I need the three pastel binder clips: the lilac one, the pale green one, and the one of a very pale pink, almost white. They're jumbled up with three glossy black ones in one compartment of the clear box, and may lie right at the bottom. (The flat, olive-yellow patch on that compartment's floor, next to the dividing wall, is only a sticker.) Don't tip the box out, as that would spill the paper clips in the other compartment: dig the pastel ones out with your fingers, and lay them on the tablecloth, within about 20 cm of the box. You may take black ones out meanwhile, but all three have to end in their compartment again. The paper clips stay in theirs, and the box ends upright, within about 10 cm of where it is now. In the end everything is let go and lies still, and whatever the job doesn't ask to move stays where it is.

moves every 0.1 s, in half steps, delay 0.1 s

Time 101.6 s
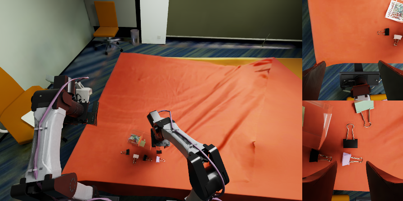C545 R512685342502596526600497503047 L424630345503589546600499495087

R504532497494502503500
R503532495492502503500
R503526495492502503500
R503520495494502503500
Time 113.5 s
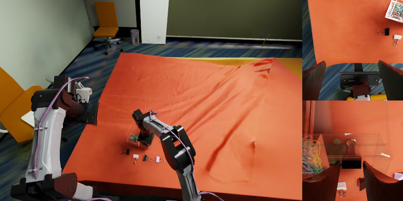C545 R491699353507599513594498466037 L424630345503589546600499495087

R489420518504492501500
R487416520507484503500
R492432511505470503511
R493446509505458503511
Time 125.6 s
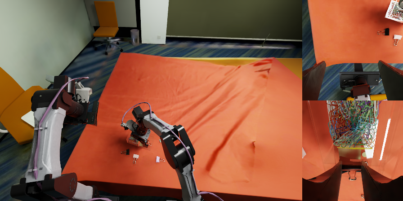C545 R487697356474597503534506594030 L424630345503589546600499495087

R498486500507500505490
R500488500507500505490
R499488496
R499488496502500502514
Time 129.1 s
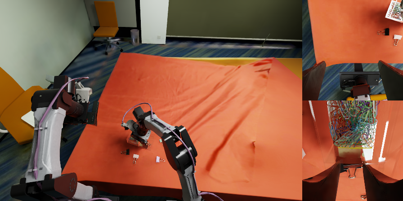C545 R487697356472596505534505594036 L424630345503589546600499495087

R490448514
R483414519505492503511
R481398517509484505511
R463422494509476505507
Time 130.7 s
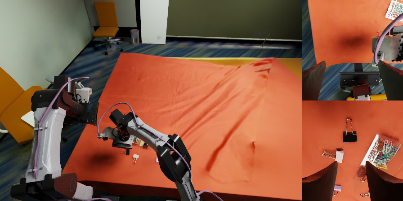C545 R465681342469595502498497600046 L424630345503589546600499495087

R496546499497498496500
R494548499495498497500
R495550497495498495500
R495552497495498495500
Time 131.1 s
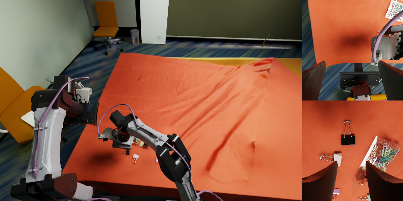C545 R464683343468595503498496600046 L424630345503589546600499495087

R497552494495498493500
R499548492493498493500
R499544494493498493500
R497544494493498493500
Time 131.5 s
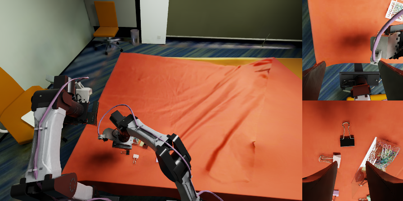C545 R464683343468595504498495600046 L424630345503589546600499495087

R497544494493498493500
R497544494493498493500
R497544494493498493500
R497544494493498493500
R497538494495498495500
R497522496
R499508496
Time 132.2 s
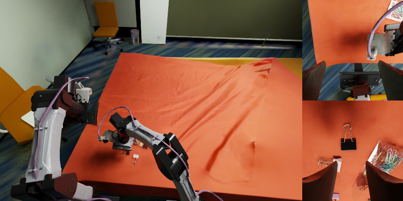C545 R464688343470595501497498600046 L424630345503589546600499495087

R500506498
R502506498
R502506498
R502506498
R500504498
R500504498
R500504498
R502504498
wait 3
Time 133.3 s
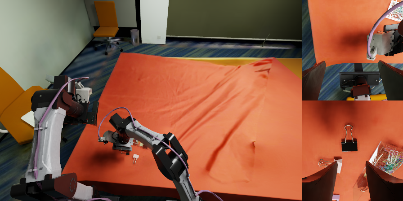C545 R464689342471596501497498600046 L424630345503589546600499495087

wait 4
R491518497498498500500
R487532496496496501500
R489540494494496499500
R494544491492498499500
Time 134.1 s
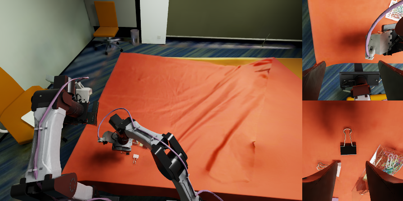C545 R463691342470595501496497600046 L424630345503589546600499495087

R494538491494498501500
R494530491
R497526492
R497524492
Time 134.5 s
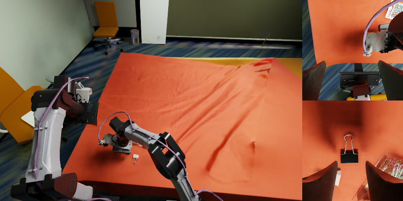C545 R462696342470595500495498600046 L424630345503589546600499495087

R499524494
R499524494
R499526494
R499520494
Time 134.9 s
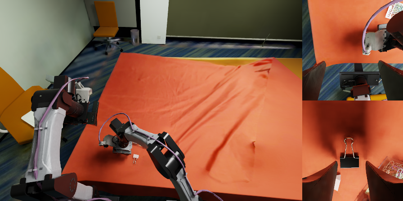C545 R462699342470595500495498600046 L424630345503589546600499495087

R499514494
R499508494
R497508494
R497506496
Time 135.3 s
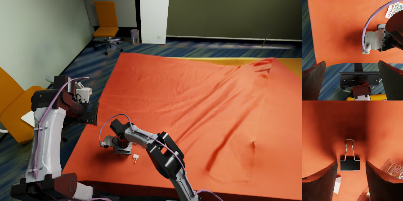C545 R462700342470595499495499600046 L424630345503589546600499495087

R499506496
R497504496
R499504496
R497504496
R497504496
R497504496
R500504498
R500504498
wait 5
R500502498498500500460
R500502498498500500460
R502502498498500498471
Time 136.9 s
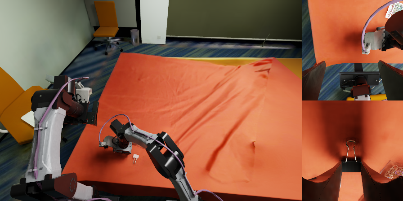C545 R462701341470595499494500600030 L424630345503589546600499495087

R500502498498500498471
R500502500498500498471
R494476503
R489448508
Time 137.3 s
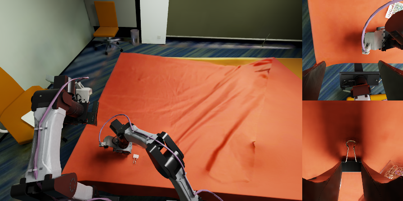C545 R462701341470595498494500600030 L424630345503589546600499495087

R486408512501500508490
R481372519505502519490
R500354522508502525490
R518336525509502529490
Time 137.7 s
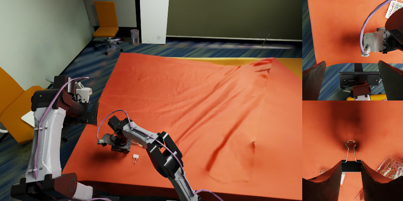C545 R461694340471595493494506600030 L424630345503589546600499495087

R517360528512502526490
R534388535515502528490
R553420530512500522490
R574436529509500521490
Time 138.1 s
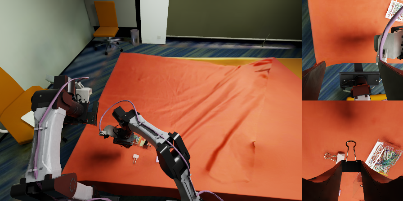C545 R465680343462592493495505600030 L424630345503589546600499495087

R582448533509500521490
R582454531509498521490
R581458527509496521490
R573470527511496520490
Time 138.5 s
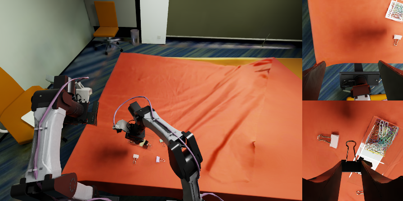C545 R477678347456590493497506600030 L424630345503589546600499495087

R561478525513496520490
R550482520511494518490
R541480518510494515490
R524470512512496512490
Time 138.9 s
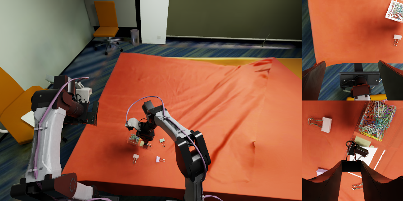C545 R489681351449586493496506600030 L424630345503589546600499495087

R512476510511498508490
R503482508511498506490
R503484508511500506490
R505486507509500505490
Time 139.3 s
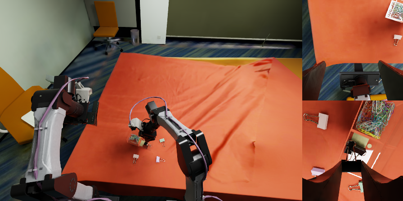C545 R491682352447585493494504600030 L424630345503589546600499495087

R507488507507502503490
R506488509507502503490
R508494509507502503490
R507494507506502501490
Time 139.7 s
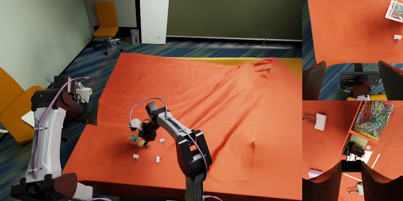C545 R490684353446584494494503600030 L424630345503589546600499495087

R509492505
R509486507
R509486507
R509486507
R509486507
R509486507
R509486507
R507486505
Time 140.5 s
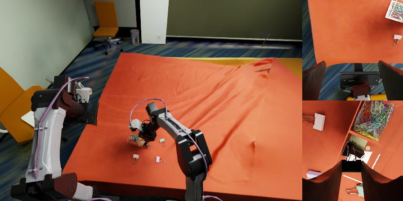C545 R490685353446584495494502600030 L424630345503589546600499495087

R505486503
R503486504
R502486502
R503486504
R503486504
R503486504
R503486504
R503486504
R503486504
R502488502
R502490502
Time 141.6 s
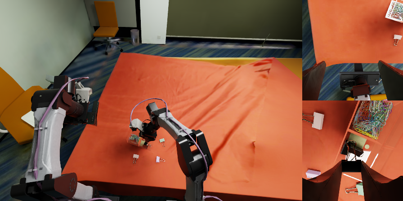C545 R491684354446584495494502600030 L424630345503589546600499495087

R502494500
R502500500
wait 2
R498510502499500504490
R494522503497498509490
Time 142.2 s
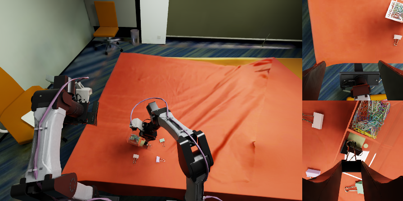C545 R491683354446584497494500600030 L424630345503589546600499495087

R494534501497498507490
R493538495495498505490
R492536491492498503490
R494536491492498501490
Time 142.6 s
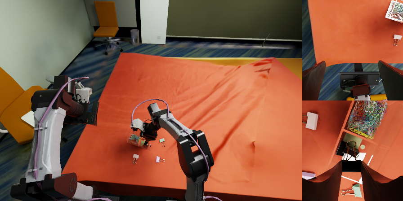C545 R491685355444583499495498600030 L424630345503589546600499495087

R494536491492498501490
R494540491492498501490
R494536491490498502490
R494538491490498502490
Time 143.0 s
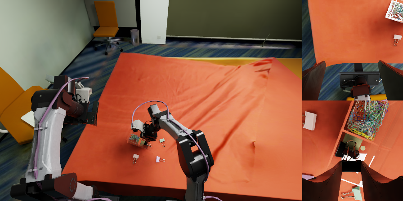C545 R491688355443582499495497600030 L424630345503589546600499495087

R494540491490498502490
R496542490490498500490
R496540490490498500514
R496536490490498500507
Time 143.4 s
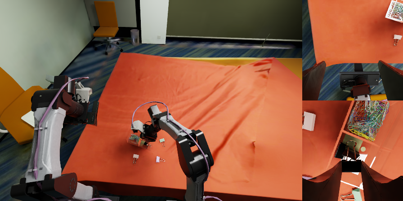C545 R491689355443582500494497600030 L424630345503589546600499495087

R496534490490498500505
R496534490490498500500
R496534490490498500500
R496534490488500500500
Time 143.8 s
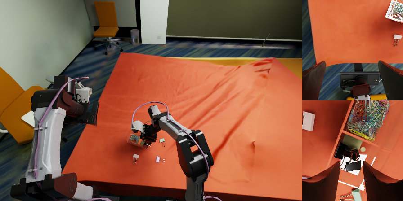C545 R491689356443582500494496600037 L424630345503589546600499495087

R496532490488500500500
R496532490490500500500
R496532490490500500500
R498532490488500500500
R496530490490498500500
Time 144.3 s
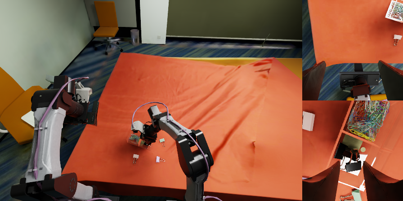C545 R491689355442582500494496600037 L424630345503589546600499495087

R496530490490498500500
R496530490488500500500
R496530490490500500500
R496530490490500500500
R496530490488498500500
R496530490490498500500
R496528490490500500500
R496528490490500500500
R496528490490500500500
R496528490489500498500
R496528490490498500500
R497526492490498500500
R497522492492498499500
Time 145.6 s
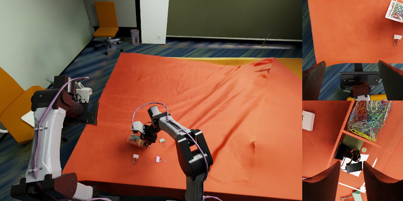C545 R491691355443582499494497600037 L424630345503589546600499495087

R497520492492500499500
R497518494492500499500
R497518492492500499500
R497516494494500499500
R497516494494500499500
R497518494492498499500
R497518494492500499500
R497516494494500499500
R497516494494500499500
R497514494494498499500
R494492499494500499500
R489468506494500499500
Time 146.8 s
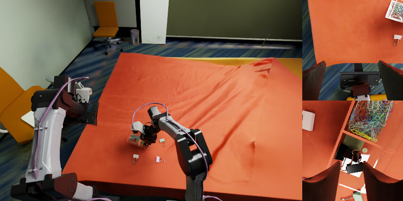C545 R491691355443582498494498600037 L424630345503589546600499495087

R488432512
R486408516
R514406510
R539408506
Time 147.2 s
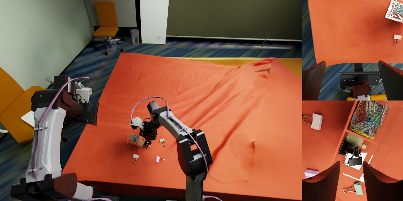C545 R491681355444583495494502600037 L424630345503589546600499495087

R564426506505498505500
R566438509511496508500
R558452507513494508500
R535464504511494506500
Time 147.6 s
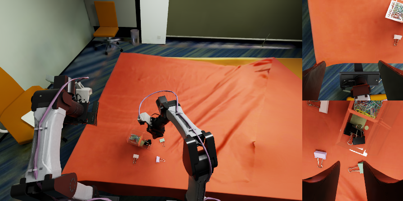C545 R501674354445583494497505600037 L424630345503589546600499495087

R526470500509494505500
R524476498505494505500
R526476498505494505500
R522476498507496505500
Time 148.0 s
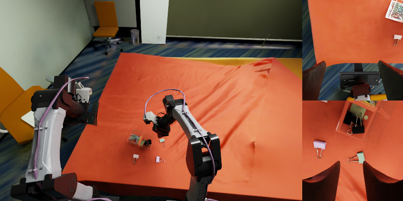C545 R509671354444583495496503600037 L424630345503589546600499495087

R516476499507496505500
R514476498505496505500
R512480496503496504500
R512480498505496503500
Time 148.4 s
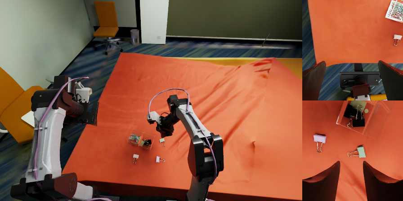C545 R513670354444583495495502600037 L424630345503589546600499495087

R510480500505498503500
R508480501505498503500
R502480500505498503500
R498480500505498503500
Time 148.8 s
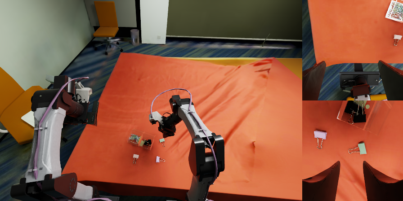C545 R515670354444583495495503600037 L424630345503589546600499495087

R496480501505498503500
R496480501505498503500
R496480499
R496480499
R496480499
R496480499
R496480499
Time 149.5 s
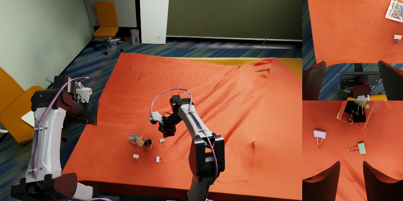C545 R516670354444583495494502600037 L424630345503589546600499495087

R496482501
R497486505
R497490505
R497490505
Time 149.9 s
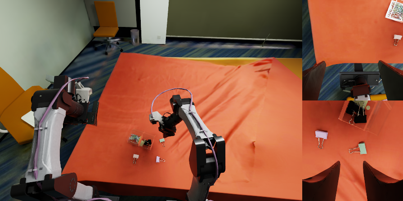C545 R515669354443582495494502600037 L424630345503589546600499495087

R497490505
R497490505
R497490505
R499492504
R498496502
hold
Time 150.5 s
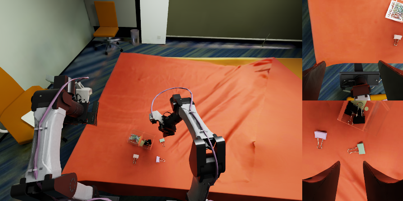C545 R515668354443582496494501600037 L424630345503589546600499495087

hold
hold
hold
hold
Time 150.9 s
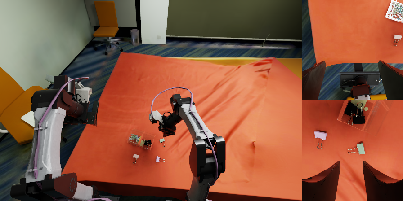C545 R515668354443582496494501600037 L424630345503589546600499495087

hold
hold
hold
hold
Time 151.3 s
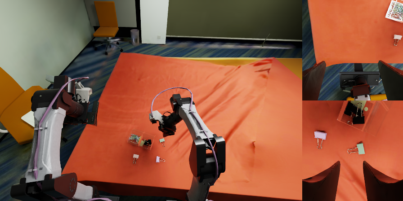C545 R515668354443582496494501600037 L424630345503589546600499495087

hold
hold
hold
hold
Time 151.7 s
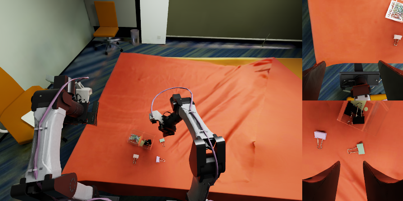C545 R515668354443582496494500600037 L424630345503589546600499495087

done
